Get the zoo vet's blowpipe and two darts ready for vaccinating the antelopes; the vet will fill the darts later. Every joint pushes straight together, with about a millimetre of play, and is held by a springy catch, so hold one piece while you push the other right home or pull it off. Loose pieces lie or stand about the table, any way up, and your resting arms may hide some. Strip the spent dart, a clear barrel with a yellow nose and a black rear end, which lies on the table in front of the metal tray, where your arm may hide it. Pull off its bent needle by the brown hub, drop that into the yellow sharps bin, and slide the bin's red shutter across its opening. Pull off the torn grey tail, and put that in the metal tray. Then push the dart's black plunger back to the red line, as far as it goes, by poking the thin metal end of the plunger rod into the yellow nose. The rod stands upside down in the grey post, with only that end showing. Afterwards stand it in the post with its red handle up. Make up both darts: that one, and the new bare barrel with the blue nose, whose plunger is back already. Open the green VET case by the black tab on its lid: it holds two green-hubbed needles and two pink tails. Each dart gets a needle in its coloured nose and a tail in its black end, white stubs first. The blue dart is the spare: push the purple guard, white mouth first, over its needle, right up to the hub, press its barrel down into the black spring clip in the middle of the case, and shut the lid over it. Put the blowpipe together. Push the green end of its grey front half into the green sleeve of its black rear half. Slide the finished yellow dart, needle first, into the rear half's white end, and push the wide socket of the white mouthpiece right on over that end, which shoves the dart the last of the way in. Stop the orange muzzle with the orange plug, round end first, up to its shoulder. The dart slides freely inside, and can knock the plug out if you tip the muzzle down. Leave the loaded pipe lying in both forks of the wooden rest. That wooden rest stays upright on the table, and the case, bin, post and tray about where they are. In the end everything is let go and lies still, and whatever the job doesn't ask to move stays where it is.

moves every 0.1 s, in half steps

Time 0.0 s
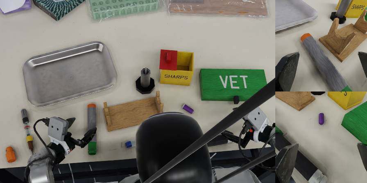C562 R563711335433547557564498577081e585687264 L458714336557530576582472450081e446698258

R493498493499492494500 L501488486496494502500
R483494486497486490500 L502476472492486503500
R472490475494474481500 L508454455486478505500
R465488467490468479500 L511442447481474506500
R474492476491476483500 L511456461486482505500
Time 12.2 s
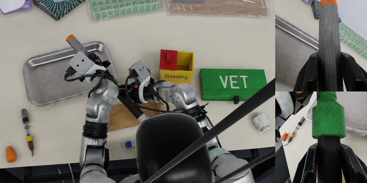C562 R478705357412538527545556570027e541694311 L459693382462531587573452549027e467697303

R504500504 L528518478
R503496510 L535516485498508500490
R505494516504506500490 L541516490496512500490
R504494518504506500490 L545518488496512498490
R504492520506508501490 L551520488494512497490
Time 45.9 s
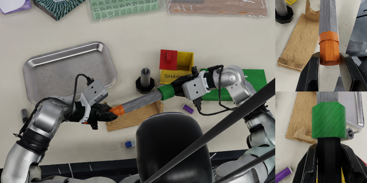C562 R523700356420559514471442576027e577680308 L482696335576562519544473414024e433669286

L502498500500502498514
L502498500500502498514
L502500500500502498512
R511508507498504496490 L496504500
R511508507498504496490 L496504500
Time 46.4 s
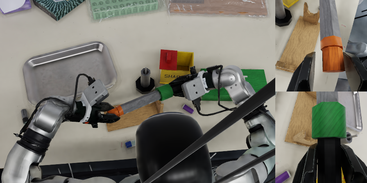C562 R521699355419557513471442576027e577680308 L483695335577561518542473413036e433669286

R510506505 L496502502
R506504503 L496502502
R504502502 L484494499500498504500
L474486496
L459472492
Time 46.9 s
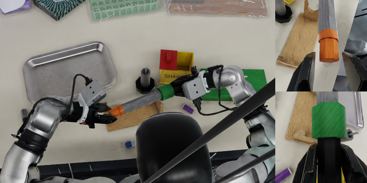C562 R522700356419558513471442576027e577680308 L481694333576562518542472414036e432668284

L450460494502498500500
R490506499506504495490 L464468497
R482514498513508489490 L484482501
R455518492521514488490 L498494502
R433518488525518488490
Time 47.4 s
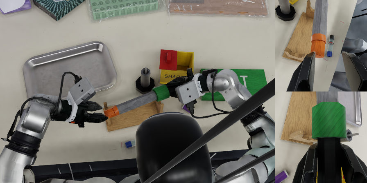C562 R518701356424561523472437573027e577681307 L476690333576562518543472414036e431664282

R435512488523516492490
R430504492514512495490
R428500496508510495490
R418496497506510495490
R446500497506508497490
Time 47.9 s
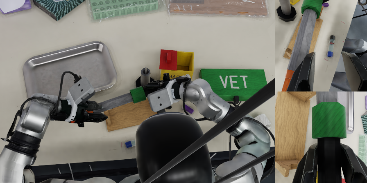C562 R502700354428560535475431568027e570685311 L475690333576562519543473414036e431664282

R457510492502510500490
R461518489500510504490
R453516484499508506490
R463512487501508506490
R469510489502506504490
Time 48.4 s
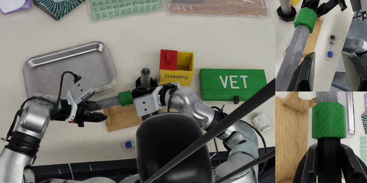C562 R494703352429559539481431570027e564688312 L475690333576562519543473414036e431664282

R473508490502504504490
R479508490
R487510493
R492514495
R494518495
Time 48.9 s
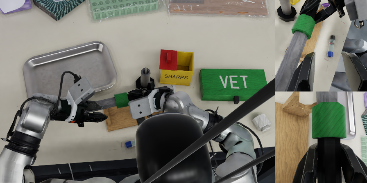C562 R491705352429558541484431570027e561689312 L475690333576562519543473414036e431664282

R492520495
R493512493
R493506493
R495502494
R495502494
R494502495
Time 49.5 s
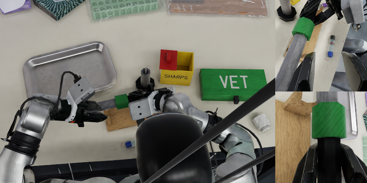C562 R491707352429558541484431570027e561690311 L475690333576562519543473414036e431664282

R494502495
R494500495
R496500496
hold
hold
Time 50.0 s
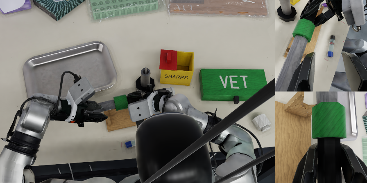C562 R491707351429557541484430570027e561691311 L475690333576562519543473414036e431664282

hold
hold
R500508500
R500516500
R500524500
R500524502502502500490
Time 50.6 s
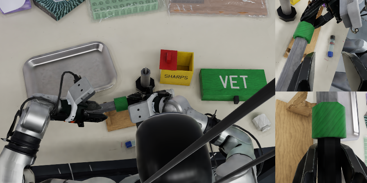C562 R491709351429557541484430570027e561692310 L475690333576562519543473414036e431664282

R500524502
R500524502
R500516500
R500516500
R498514500
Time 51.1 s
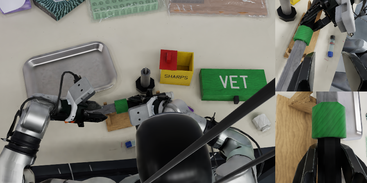C562 R491713351429557542485430569027e561693309 L475690333576562519543473414036e431664282

R500514500
R500514500
R498514500
R500514500
R500514500
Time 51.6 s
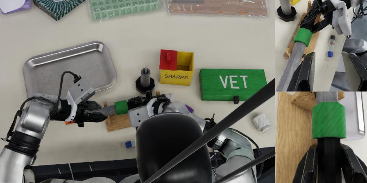C562 R491716351429557542485429569027e561694308 L475690333576562519543473414036e431664282

R500508498
R500504500
R500504498498500500514
R500504498498500500512
R500504498498500500510
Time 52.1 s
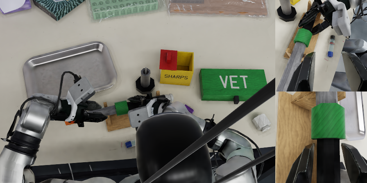C562 R490717351429556542485429569037e561694308 L475690333576562519543473414036e431664282

R500504498
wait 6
R508492495
R517486489
R532472483
R540462479
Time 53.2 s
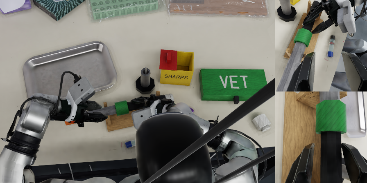C562 R494715349430557542484430570037e564694307 L475690333576562519543473414036e431664282

R527454484
R511450493
R502466500 L486506501498492504500
R504482502 L472512504495484506500
R504494502 L449520508493470509500
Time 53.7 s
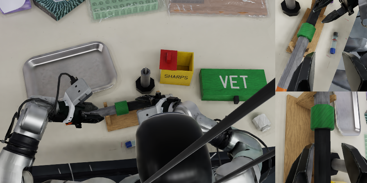C562 R496709347429557541485430570037e567692306 L471692333573565522549473418036e431663280

R502494504 L439522509491464509500
R502494504 L431522510491460511500
R502496504 L429520512493458511500
R502496502 L427518510493458511500
L427518510493458511500
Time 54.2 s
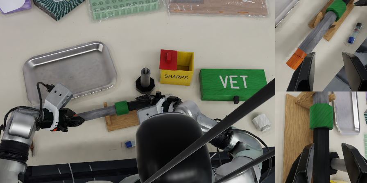C562 R497709347429557542485430570037e567692307 L457698334558574535572473437036e431659275

L427516512493458511500
L427520510493458511500
L423524507489456513500
L421524505489456513500
L421528505487456513500
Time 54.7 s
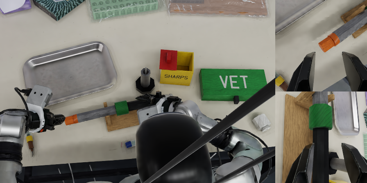C562 R497708347429557542485430570037e567692307 L439703336536581546592478466036e431658274

L420536499485456513500
L424540501485456515500
L422542499484456517500
L426544500485458515500
L424544499484456517500
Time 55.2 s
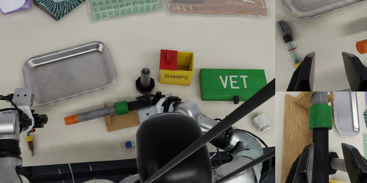C562 R497708347429557542485430570037e567692307 L424710338514587547599486498036e431664278

L432542500485460515500
L442540499485464513500
L450536496487470513500
L468526495489482509500
L474520496491486507500
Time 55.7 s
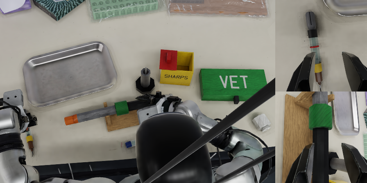C562 R497708347429557542485430570037e567692307 L414716339497591542598493521036e432669284

L478518500493488507500
L480520498493488507500
L482516498494490505500
L484514501495490506500
L484514501495490506500
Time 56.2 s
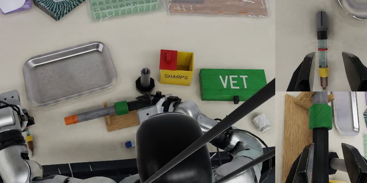C562 R497708347429557542485430570037e567692307 L411720339491592539595496530036e433670287

L486514501495492506500
L488508505495494506500
L492506501495496506500
L496504500
L498502498
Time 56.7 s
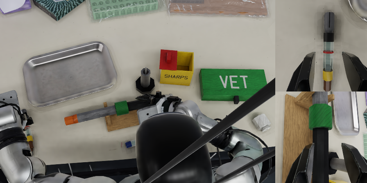C562 R497708347429557542485430570037e567692307 L408721340487592537594499534036e434671289

hold
hold
L502510504
L499518506
L497526510500504502500
L495524510
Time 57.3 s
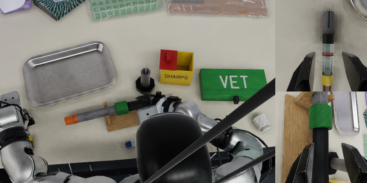C562 R497708347429557542485430570037e567692307 L409724340488592536594499534036e435672290

L497524512
L495522512
L495518510
L493516507
L495512506
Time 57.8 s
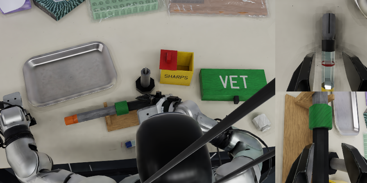C562 R497708347429557542485430570037e567692307 L408728342488592537594499533036e437674293

L497512506
L498506502500502502464
L498502502500502502464
L498498504500504502477
L498498502500502502484
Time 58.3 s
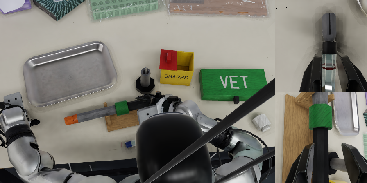C562 R497708347429557542485430570037e567692307 L408730343488592537594499533018e437674294

L498500500500502502484
L500498502500502502484
L500490502
L498484500
L500472498
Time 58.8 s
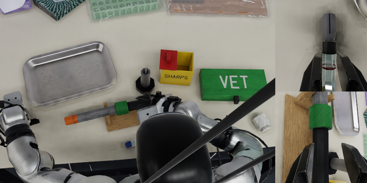C562 R497708347429557542485430570037e567692307 L408728343487592537595500532018e437673294

L500462498
L502448500
L502438502
L502458500
L504484498
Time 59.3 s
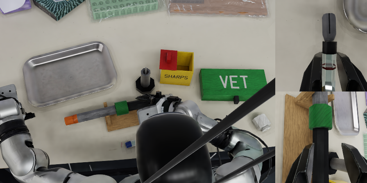C562 R497708347429557542485430570037e567692307 L407719343487592537595501532018e436669293

L504500496
hold
hold
hold
hold
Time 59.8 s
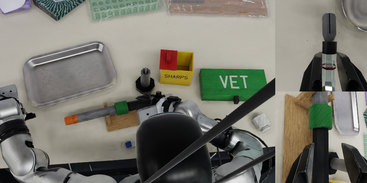C562 R497708347429557542485430570037e568692306 L408719343487592537595500532018e436669292

hold
R508500497497500508500 L514490505506504501490
R517500493492500517500 L531482509510508501490
R527496488488498527500 L557466519520514500490
R531490489485496533500 L574454528526518496490
R529490492487496529500 L564452530526516496490
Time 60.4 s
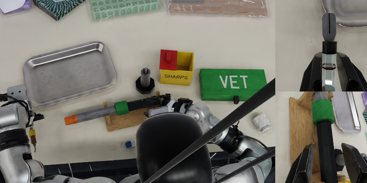C562 R502709346422549538495434575037e573693300 L416716344490589544597498525018e433672286

R529486492485496531500 L566446532529516494490
R533484491483496531500 L566446528531516495490
R533486493484498527500 L562452523527516494490e494502475
R533482495480500526500 L568450526531516493490e494502473
R536480497476500526500 L570448526535514491490
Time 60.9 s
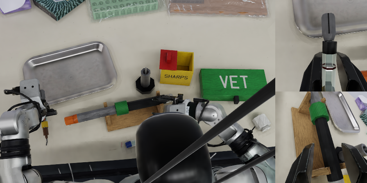C562 R508706345413538533505441581037e577693294 L427708348496581558599494515018e432673282

R534482499476502522500 L566456522533514489490
R534478503474504518500 L566446524537512489490
R534476503470506518500 L568444524539512487490
R530482503473506514500 L561450519533510489490
R524482502471508514500 L559448519533508489490e514540501
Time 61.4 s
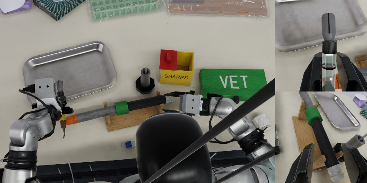C562 R515701345410532529514458590037e580691292 L442701351508566574599485502018e433678277

R524480504469512511500 L565450518533508487490e518548506
R520480502471512510500 L563460513531508487490
R514478499473512512495 L559456511529508490490
R508480499473514512495 L567458514529508488490
R508478501473516512500 L573460514527510486490
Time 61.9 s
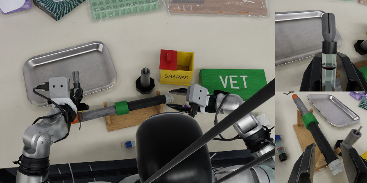C562 R519696346410530531526479594033e581689292 L457692354519547586597477491018e437687279

R502482498473516510500 L579462513525510484490
R498482498473516510500 L579464513523510486490
R496482496475514510500 L583464513523510488490
R498490496481510508500 L557476509517506491490
R494490497481510508500 L555478509517504491490
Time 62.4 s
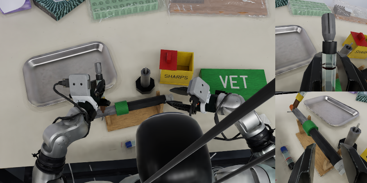C562 R519693346411530535535495593033e582688293 L472685356529532590594471480018e441692283

R490490499479512508500 L563476511517504489490
R486486497475512510500 L581468513521508488490
R490494495481508506500 L557478509515506493490
R490494497479508506500 L558478507515504493490
R486494501477510506500 L566474508519504492490
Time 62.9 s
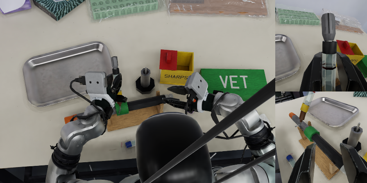C562 R516690347413531539543510590033e580689296 L485680359534519592591468473018e449697289

R484490503473510508500 L578466509521506488490
R488498499478506504500 L558474507517504491490
R490502501480506504500 L550478504515502493490
R490502503482506502500 L544480504514502495490
R488500503482504502500 L546478502515504493490
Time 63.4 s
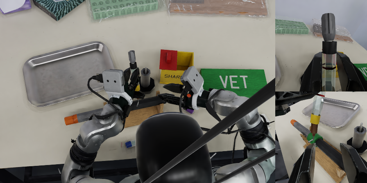C562 R513688348414533540548522585033e576690301 L497676360536507593589467468018e456700293

R492502501484504503500 L538480501512504495490
R492504499486504503500 L534482501510504495490
R494504499488502503500 L528484500510502495490
R494502499490500501500 L528486500508502495490
R494502501490502501500 L526486500508502495490
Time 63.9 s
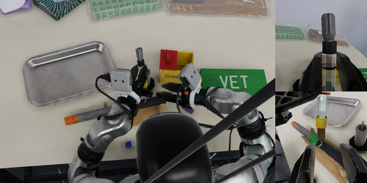C562 R512688349415535540550528582033e574689303 L501674361537501593588467466018e460701295

R492502499492502501500 L526486498508504497490
R492502499492502503500 L526486498508504497490
R496502498494500501500 L520486498506504497490
R496500498494498501500 L516488497504504496490
L512490497
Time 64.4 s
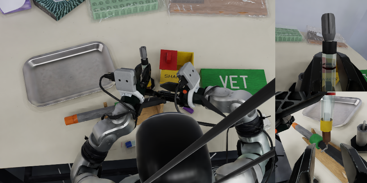C562 R511687349415536539551531580033e572690305 L504673362537499593588468465018e462701296

L510490497
L510492497
L510492495
L508492497
L506494499
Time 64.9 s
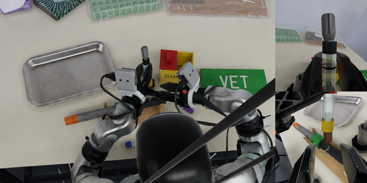C562 R511687349415536538550532580033e572689305 L505672361538497592587467463018e462701296

L504496498
hold
hold
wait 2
R494504503506500501500
R487508507510498499500
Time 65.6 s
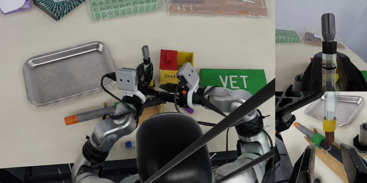C562 R510688348415536538549532581033e572690305 L505672361538497592587467463018e462701296

R483510515516500499500
R481512514518498500500
R481510512514500499500
R483510513510500499500
R483508509
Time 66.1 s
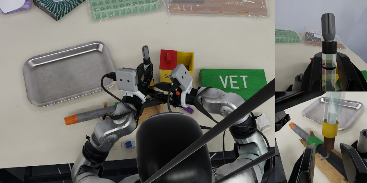C562 R507690350415534540549525584033e571691305 L505672361538497592587467463018e462701296

R485504511
R487502509
R489502507
R494502505502502500467
R495500506502502500467
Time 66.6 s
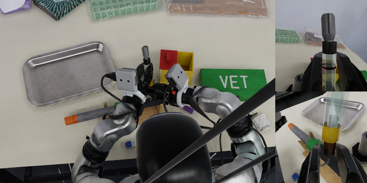C562 R504691351415533540549524584020e569691305 L505672361538497592587467463018e462701296

R498498504502500500481
R500498504502500500487
R500498502502500502487
R500498504502502500487
R500498500490504501490
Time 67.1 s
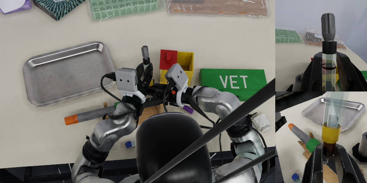C562 R504691352415533540548524584013e569691306 L505672361538497593587467463018e462701296

R500500496478506502490
R503506492480506502490
R503512490488502503490
R503520488
R503524486
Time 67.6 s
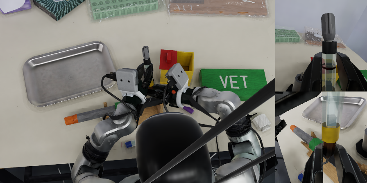C562 R504691351415534539550532580013e568692306 L505672361539497592587467463018e462701296

R503524486
R503528486 L496496502
R503530484494498495490 L496494502
R504534482495498494490 L496494502
R503522486
